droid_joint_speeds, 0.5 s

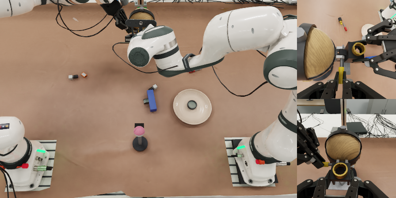R joints 41 20 18 -108 -78 130 112, 502 -4 258, 80 -3 -60, -3 -100 0, 44. L joints 11 42 -55 -89 1 122 54, 544 57 251, -24 -50 -83, -97 4 26, 13. Camera -202 -9 1072, 42 -2 -91, -3 -100 1

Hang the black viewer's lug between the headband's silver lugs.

[0.00, 0.00, 0.00, 0.00, 0.00, 0.00, 0.00, 0.97, 0.01, 0.02, -0.02, 0.01, 0.01, 0.00, -0.01, 1.00]
